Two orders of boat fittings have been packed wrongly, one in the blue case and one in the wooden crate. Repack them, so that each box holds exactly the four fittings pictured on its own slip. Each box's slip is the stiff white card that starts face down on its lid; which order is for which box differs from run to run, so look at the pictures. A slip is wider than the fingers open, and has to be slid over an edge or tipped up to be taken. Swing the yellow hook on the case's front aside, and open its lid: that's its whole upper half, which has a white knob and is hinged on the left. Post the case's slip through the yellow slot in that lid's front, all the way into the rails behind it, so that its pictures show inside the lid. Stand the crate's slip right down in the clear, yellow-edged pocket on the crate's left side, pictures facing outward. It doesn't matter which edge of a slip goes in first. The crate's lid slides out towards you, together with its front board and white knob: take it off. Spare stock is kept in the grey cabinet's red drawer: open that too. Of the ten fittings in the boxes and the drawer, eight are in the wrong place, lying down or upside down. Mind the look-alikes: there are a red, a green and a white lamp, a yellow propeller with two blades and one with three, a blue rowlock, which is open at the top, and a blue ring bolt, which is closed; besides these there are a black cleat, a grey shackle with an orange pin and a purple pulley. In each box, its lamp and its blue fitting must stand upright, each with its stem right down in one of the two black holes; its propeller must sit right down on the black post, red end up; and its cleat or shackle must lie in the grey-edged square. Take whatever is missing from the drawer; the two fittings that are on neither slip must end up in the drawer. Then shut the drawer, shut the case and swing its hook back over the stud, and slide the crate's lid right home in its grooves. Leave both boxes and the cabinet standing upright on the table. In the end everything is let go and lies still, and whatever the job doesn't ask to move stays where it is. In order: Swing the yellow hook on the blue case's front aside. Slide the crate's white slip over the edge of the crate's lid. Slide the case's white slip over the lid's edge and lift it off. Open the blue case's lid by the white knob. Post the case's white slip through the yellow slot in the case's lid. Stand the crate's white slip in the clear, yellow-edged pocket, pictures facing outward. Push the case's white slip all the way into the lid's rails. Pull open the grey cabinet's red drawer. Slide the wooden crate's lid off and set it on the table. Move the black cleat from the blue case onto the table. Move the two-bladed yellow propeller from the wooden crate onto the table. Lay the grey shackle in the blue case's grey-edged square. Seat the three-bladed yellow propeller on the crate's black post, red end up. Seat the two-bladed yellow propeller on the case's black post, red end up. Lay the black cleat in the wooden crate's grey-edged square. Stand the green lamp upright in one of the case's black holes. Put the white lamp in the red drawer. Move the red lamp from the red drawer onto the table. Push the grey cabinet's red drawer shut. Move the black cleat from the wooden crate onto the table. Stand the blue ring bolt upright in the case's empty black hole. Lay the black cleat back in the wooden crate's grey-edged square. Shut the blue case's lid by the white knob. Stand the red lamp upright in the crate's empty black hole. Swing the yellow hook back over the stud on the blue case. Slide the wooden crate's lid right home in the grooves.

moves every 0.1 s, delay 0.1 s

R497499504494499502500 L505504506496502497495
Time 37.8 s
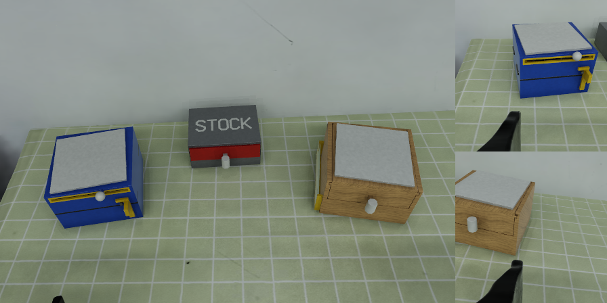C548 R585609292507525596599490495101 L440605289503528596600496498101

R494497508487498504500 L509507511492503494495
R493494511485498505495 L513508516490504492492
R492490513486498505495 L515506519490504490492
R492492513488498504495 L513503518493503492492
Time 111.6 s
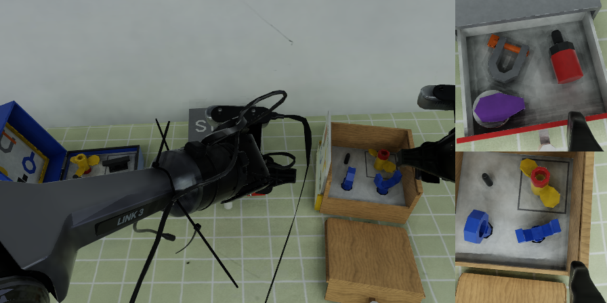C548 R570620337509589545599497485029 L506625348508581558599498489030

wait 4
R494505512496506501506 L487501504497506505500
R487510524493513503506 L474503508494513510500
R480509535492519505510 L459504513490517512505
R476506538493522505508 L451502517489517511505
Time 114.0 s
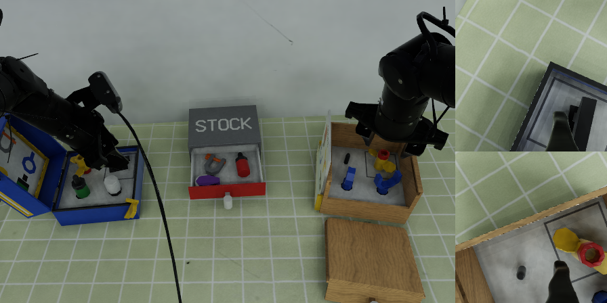C548 R562627358522594526582496443050 L449630363540589523547502412048

L491497499507515498500
L497497499503508498500
L501497499501502497500
L503497499
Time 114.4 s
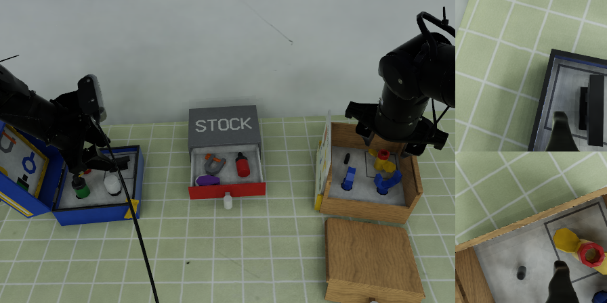C548 R562627358522594526582496443050 L445630363543588523532509406048

L503497499
L503498498
L502498498
L501499498
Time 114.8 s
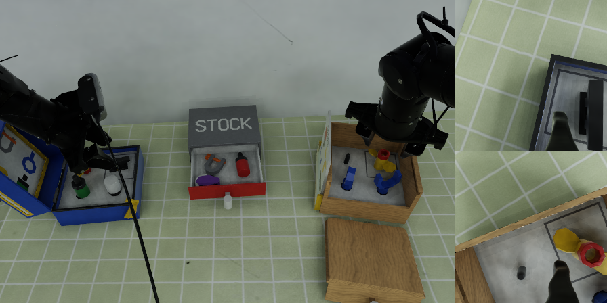C548 R562627358522594526582496443050 L446629363544587523532509406048

hold
hold
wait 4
R502509503500500501495 L504507502499501500495
R503517505499500501495 L508514504499501500495
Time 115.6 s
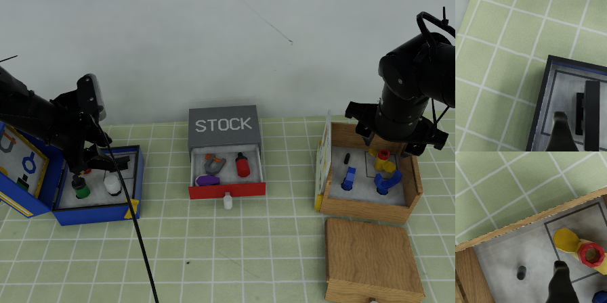C548 R562627358522594526582496443050 L446629362545586523533508406048

R504523508499500501492 L512520506498501500492
R505525508499500501492 L513522508499502500492
R504517506500500501492 L511515508500501500492
R502509504501500501492 L506507508502500501492
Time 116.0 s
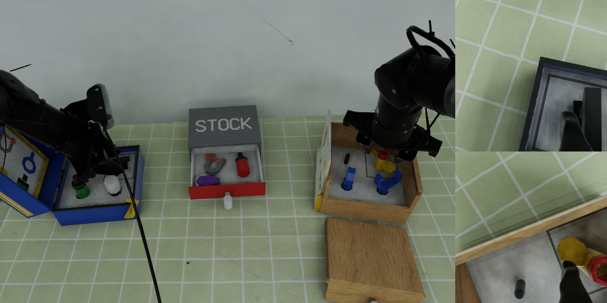C548 R562634360523594524582495443038 L448635362547587518531503405036

R501503502501500501492 L503501507503500501492
R501502501501500501494 L502499507503500501492
R502502500 L502499506502500501492
R502503500 L502500505502500501494
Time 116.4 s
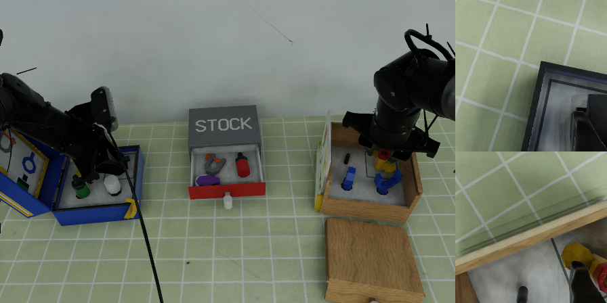C548 R562635361522594525582496443029 L449636362547587518531503405024

R502502500500500501495 L502500505502500501492
R501501500500500500495 L501501503501500501492
R500500500500500500492 L500501502500500500493
R499500499500500500492 L500501501500500500494
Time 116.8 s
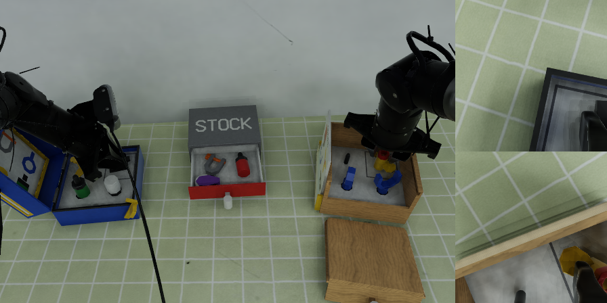C548 R563635361522594525582496443024 L450636363546587520531505405014

R499500499500499500492 L499500500500500500495
R499500499500500500492 L500500499500500500495
R499500499500500500495 L500501499499500500495
R499500499500500500495 L500500499499500500495
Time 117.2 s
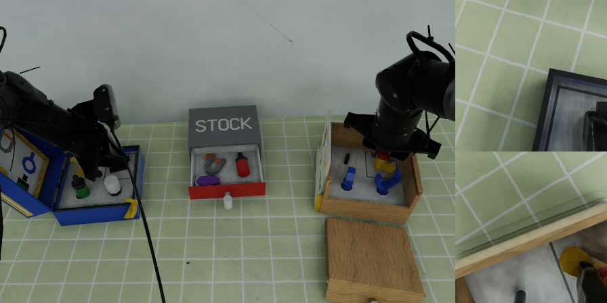C548 R563635361522594525582496443019 L450636364546587520531505405010

R499500499500500500506 L500500499500500500506
hold
hold
hold
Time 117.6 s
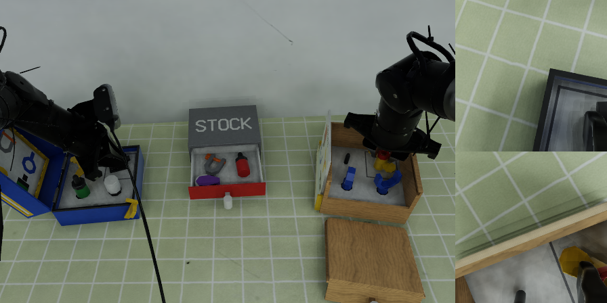C548 R563635361522594525582496443019 L450636364546587520531505405010

R500489500 L500490499
R501478499 L500479498
R501470499 L499471499
R500464501 L499465499
R498471503 L499475498
R498482502 L499485498
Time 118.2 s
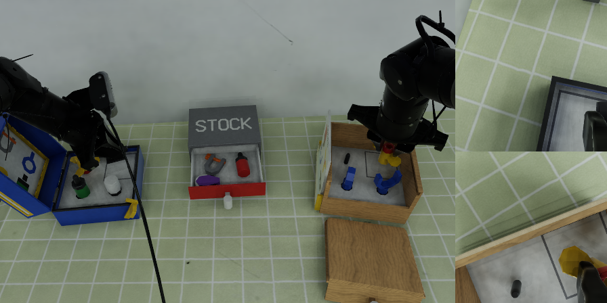C548 R564630360523594524582495443019 L450630364546586521531506405010

R498489502 L499493498
R498491502 L498495498
R498491502 L498495498
R499491502 L498495499
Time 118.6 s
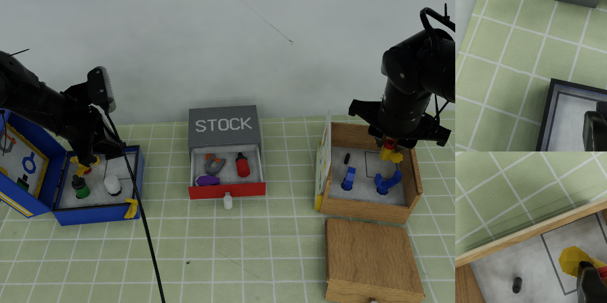C548 R564628360523594524582495443019 L450628364546586521531506405010

R499492502 L499496499
R499494502 L499497500
R499497501 L500498500
hold
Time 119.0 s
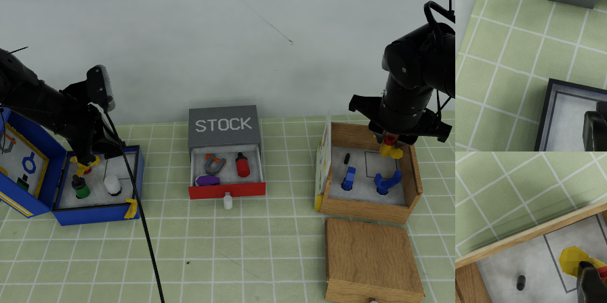C548 R563626361522594525582496443019 L450627364546587520531506405010

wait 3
L512507496500499499500
L525513492501498498500
L542514477499501497500
L554511465498505495500
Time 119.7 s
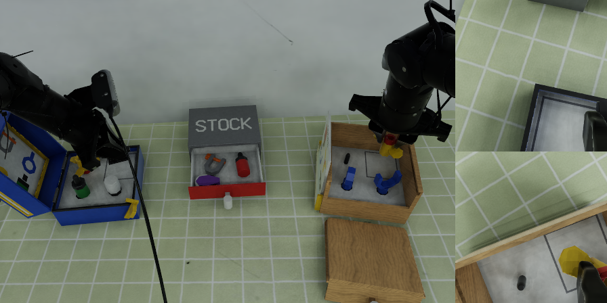C548 R563626361522594525582496443019 L452628362546587519531504405010

L558504454496509494500
L557500448495512494500
L556499447495514495500
L555500446494516495500
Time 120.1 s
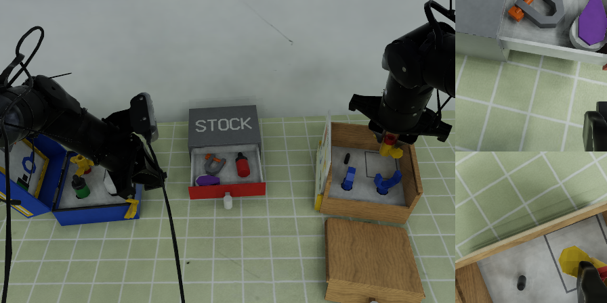C548 R563626361522594525582496443019 L472629346552585509521498402010

L557503446495518496500
L558505446495520497500
L562510450497521500500
L564515455499521502500
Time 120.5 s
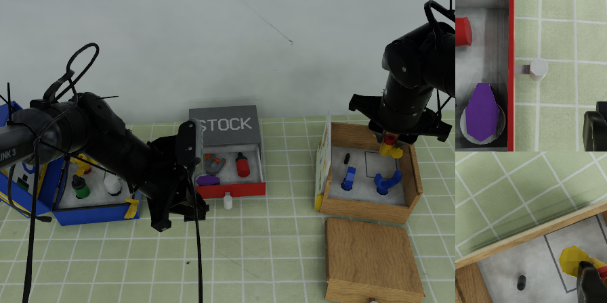C548 R563626361522594525582496443019 L490629329555583494500493400010

L563521465502519503500
L560528474505516505500
L545531487506511505500
L532531494505507503500
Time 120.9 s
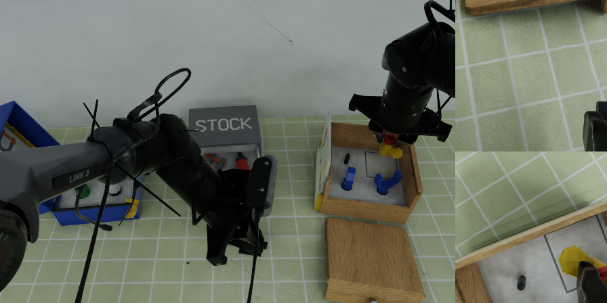C548 R563626361522594525582496443019 L511634316550585483477494403010

L516529500503503502500
L506528502
L502519503
L502512501
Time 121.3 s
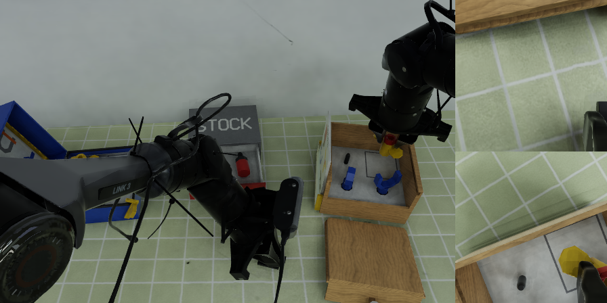C548 R563626361522594525582496443019 L517642316547587484473497404010

L502507499
L502507498
L501506498
L500504498
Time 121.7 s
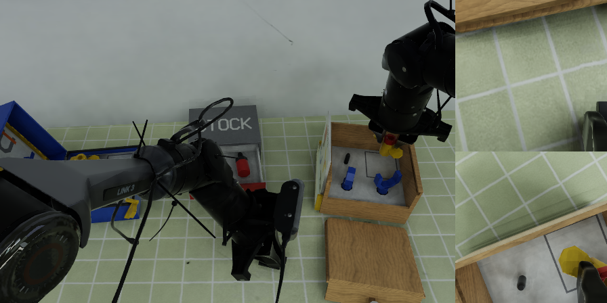C548 R563626361522594525582496443019 L517644316547587485473498404010

L500502499
hold
hold
L500500500500500500514
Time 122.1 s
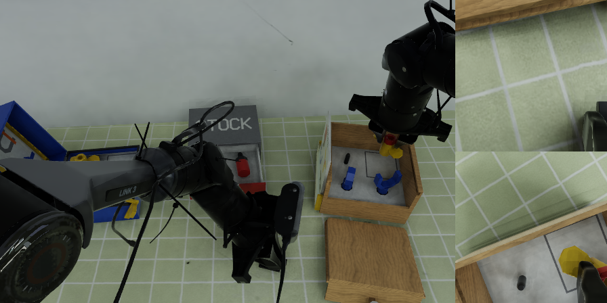C548 R563626361522594525582496443019 L517645316547587485474497404010

L500500500500500500510
L494490502
L488480503
L487476505498488501500
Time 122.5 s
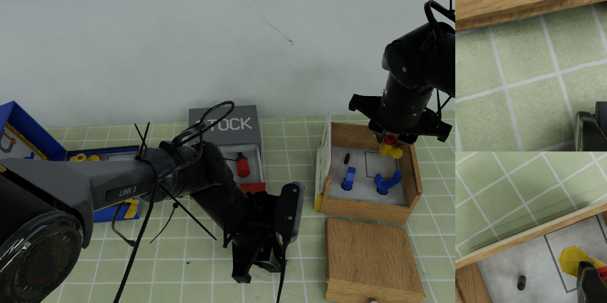C548 R563626361522594525582496443019 L517645316547587485474497404020

L488477507496477502500
L491486508493466504500
L492493511492460504500
L491495514492457504500
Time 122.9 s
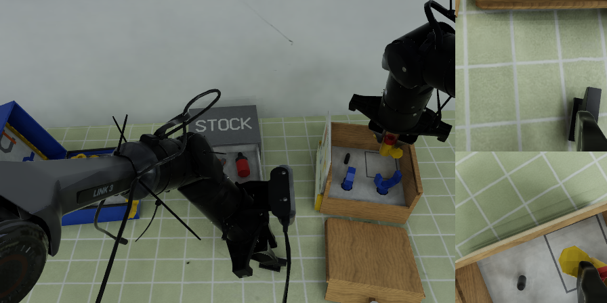C548 R563626361522594525582496443019 L515638317548587491498491400020

L491494513492457503500
L489492514492458502505
L488491514493458501505
L486489516493458500500
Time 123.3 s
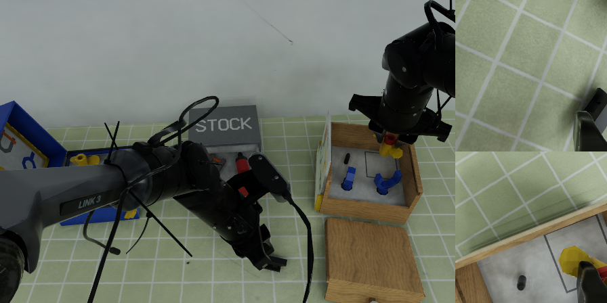C548 R563626361522594525582496443019 L512638321546589503540483410022

L484488518494457499500
L482486521495457497500
L481485523496457497500
L478482528497457496506
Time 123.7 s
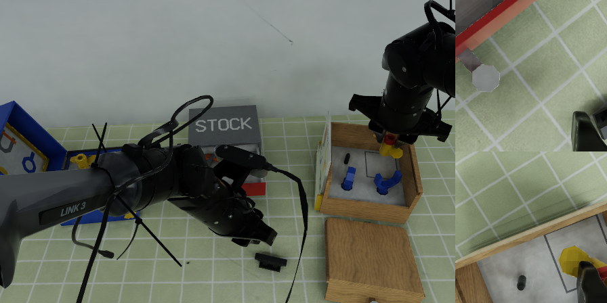C548 R563626361522594525582496443019 L507635327540590517580475446024

L475479533499457495506
L470475544504460496506
L465471556508463497500
L466475561512482503506
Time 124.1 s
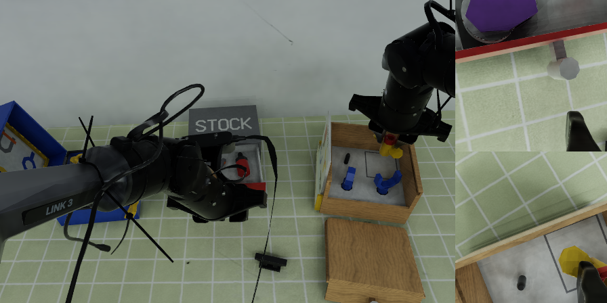C548 R563626361522594525582496443019 L499632336531590531595472488032

L469482562515500509500
L478495551514519515500
L486504539512530518500
L493506528511532516500
